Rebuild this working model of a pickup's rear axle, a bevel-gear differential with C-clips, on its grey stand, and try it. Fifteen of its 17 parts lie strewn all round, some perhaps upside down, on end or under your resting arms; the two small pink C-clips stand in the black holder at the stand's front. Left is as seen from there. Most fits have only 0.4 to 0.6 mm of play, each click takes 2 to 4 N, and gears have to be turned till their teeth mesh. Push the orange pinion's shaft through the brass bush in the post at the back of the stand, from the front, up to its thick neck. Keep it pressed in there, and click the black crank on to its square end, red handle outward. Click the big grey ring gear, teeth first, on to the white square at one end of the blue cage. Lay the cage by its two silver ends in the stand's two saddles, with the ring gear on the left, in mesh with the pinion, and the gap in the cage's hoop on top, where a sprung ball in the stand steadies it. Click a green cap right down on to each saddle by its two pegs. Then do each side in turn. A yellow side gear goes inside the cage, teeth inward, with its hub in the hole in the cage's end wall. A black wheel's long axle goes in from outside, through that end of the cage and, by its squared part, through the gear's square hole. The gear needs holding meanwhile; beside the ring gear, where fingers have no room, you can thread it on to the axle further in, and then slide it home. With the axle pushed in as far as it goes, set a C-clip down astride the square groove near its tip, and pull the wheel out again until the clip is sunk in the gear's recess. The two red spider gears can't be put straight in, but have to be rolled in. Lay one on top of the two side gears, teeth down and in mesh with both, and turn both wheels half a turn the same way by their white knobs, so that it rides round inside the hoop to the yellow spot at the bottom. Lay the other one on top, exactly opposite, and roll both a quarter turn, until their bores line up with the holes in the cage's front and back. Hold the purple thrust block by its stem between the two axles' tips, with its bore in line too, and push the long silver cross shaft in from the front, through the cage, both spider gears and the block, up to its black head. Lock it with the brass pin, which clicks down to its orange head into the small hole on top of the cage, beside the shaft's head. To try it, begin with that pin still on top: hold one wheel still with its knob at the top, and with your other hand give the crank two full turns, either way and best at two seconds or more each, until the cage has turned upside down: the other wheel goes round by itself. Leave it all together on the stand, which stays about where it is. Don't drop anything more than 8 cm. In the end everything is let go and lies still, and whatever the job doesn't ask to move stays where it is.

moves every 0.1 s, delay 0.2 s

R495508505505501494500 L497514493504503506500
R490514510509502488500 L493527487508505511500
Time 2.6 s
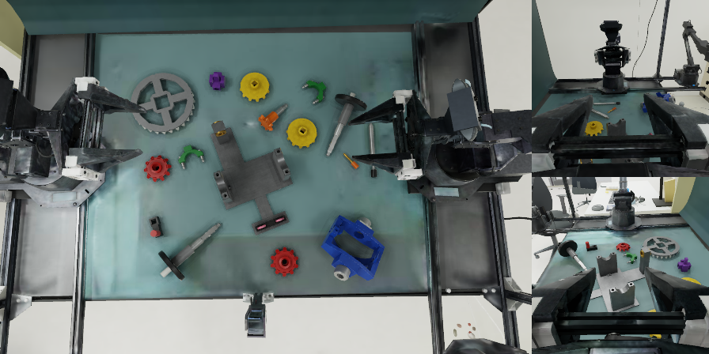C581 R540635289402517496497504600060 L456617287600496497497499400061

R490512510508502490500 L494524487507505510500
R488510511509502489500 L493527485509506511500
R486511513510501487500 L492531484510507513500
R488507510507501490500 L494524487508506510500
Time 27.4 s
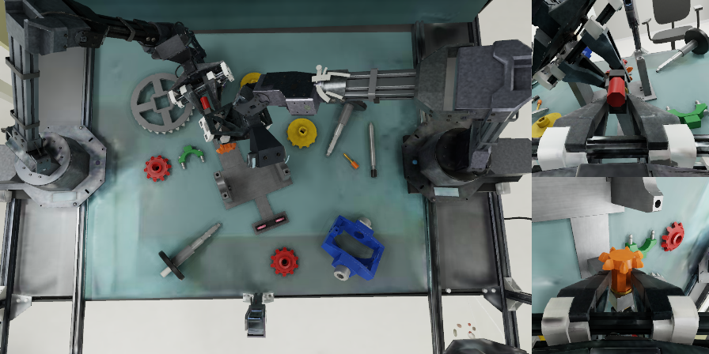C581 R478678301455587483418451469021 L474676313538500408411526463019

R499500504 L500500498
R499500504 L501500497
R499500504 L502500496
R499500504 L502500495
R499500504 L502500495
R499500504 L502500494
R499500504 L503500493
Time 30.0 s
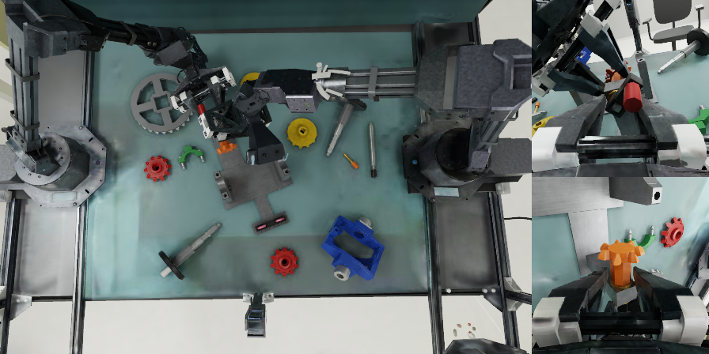C581 R477678303453587483419451470032 L475676310538500408411526463030

R502502495 L499500503
R502502496 L500500502
R502502496 L499500502
R502502497 L499500502
R502502497
R501501497
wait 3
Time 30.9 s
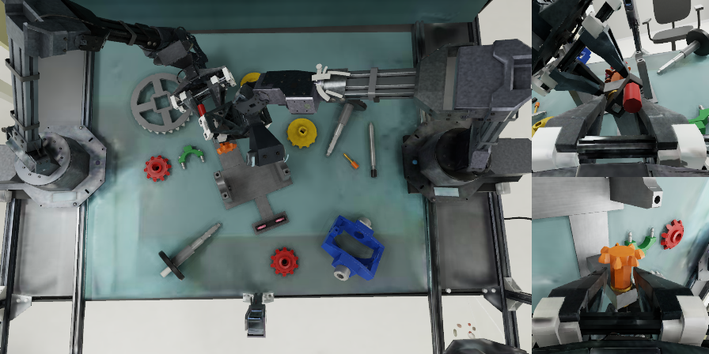C581 R478678302454587483419451469032 L475676310538500408411526463030

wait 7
R508487501 L494501512502500501500
R516474502500501499500 L487501525504500502500
R516468503 L486501530505499502500
R518467494500504499500 L487502522507498503500
R522471486499508497500 L490502511509499504500
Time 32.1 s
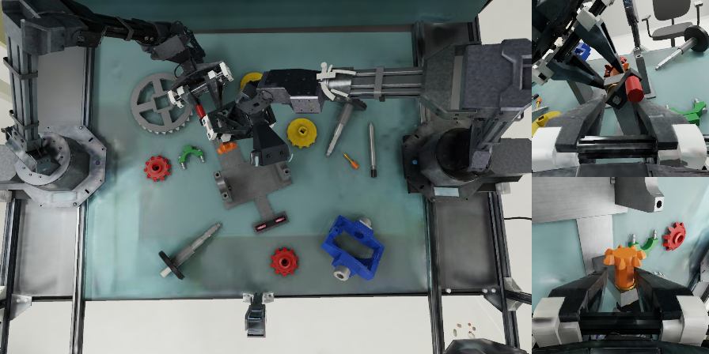C581 R481674301456588483417453469032 L472676317539504408411526464030

R523473480499508497500 L493501504509500504500
R524474473500507497500 L493502500510499505500
R525477473500508496500 L491504499511498506500
R526478471499509495500 L491504499513498506500
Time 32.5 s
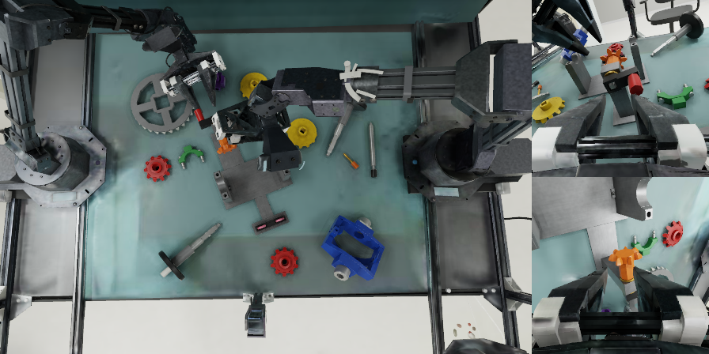C581 R489666296459590486412457480032 L469677320539515409410527466030

R518485481500505497500 L494503499509499505500
R518486481500506497500 L494504499509499505500
R521485479499508497500 L492505499510498506500
R525482473499510496500 L491505498512498507500
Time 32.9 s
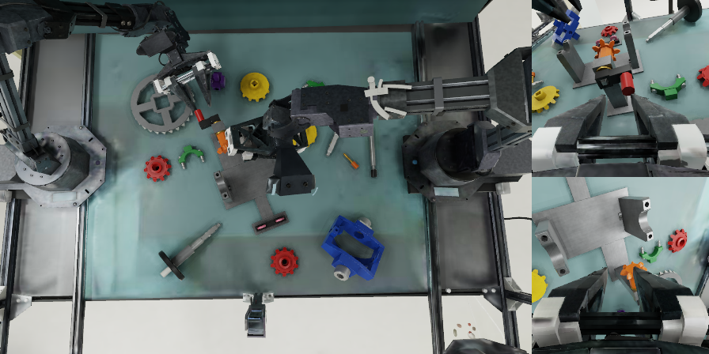C581 R498661286464593489407463492032 L466678320539531414409526468030

R518487479499505497500 L494503499508498505500
R518490479499505497500 L493504498509499505500
R522491478499509496500 L492505498511499506500
R527490472499510495500 L491505498513498506500
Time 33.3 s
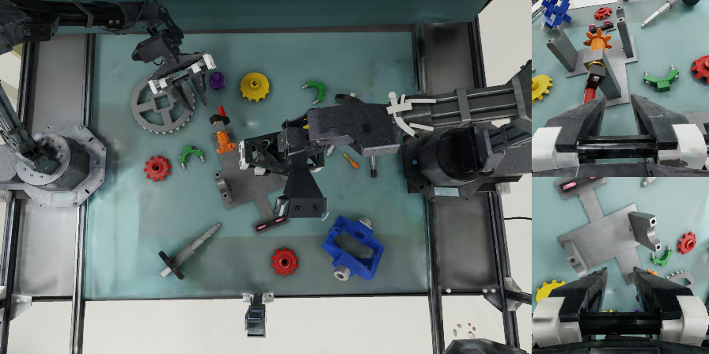C581 R505657278468594491405468503032 L464678320539544419408524469030

R518492478500505497500 L494505498508499505500
R518495479500505497512 L494505496508499505500
R522497478499509496512 L494506496510499506500
R527497471498510495507 L492506495513499507500
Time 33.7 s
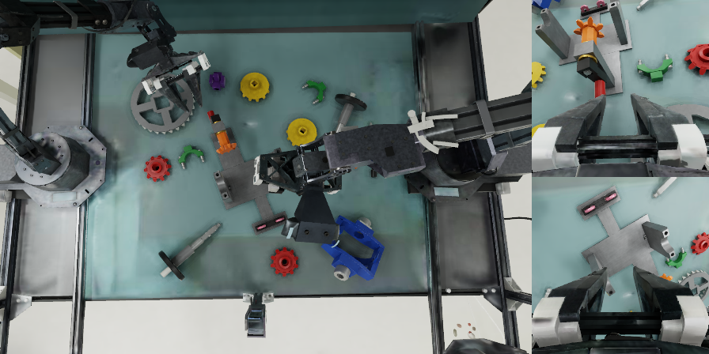C581 R511655271472596493404473511037 L461679320538555426408523470030

R519497478499506497500 L495505495508500505500
R519501479499506496516 L495505495508500505500
R521503478499509496516 L493506496510499506500
R526504472499510495509 L492507496513499507500
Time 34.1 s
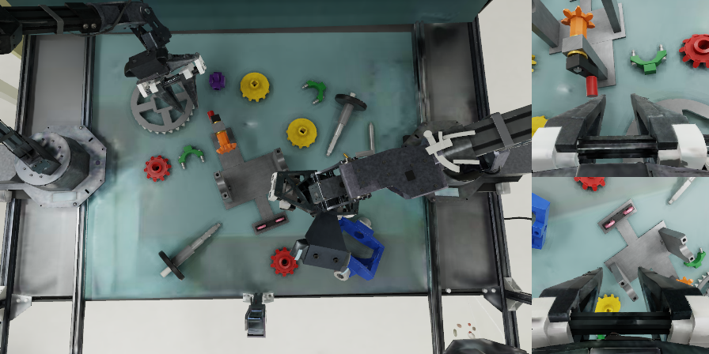C581 R519655262477597494405479523050 L459680320536566434407521471030

R519502478499505497500 L494506496509500505500
R518505479499505496500 L495506496509500504500
R520508479499508495500 L493507497510499506500
R525511472498509495500 L492507496512499507500
